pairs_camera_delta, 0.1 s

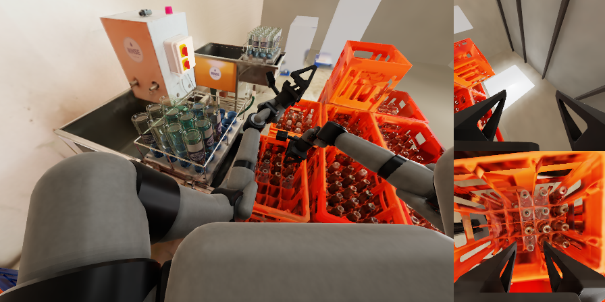R 268 30 717, -33 54 78, 38 -68 63, 47. L 276 -252 540, 72 -69 -10, -21 -7 -97, 89. Base. Camera 871, 1 -67 -74

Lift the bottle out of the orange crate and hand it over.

R: position x=+3 y=+1 z=+2 rotation rx=+0.0 ry=+0.2 rz=-0.2 grip=+1 | L: position x=+0 y=+0 z=+0 grip=-1
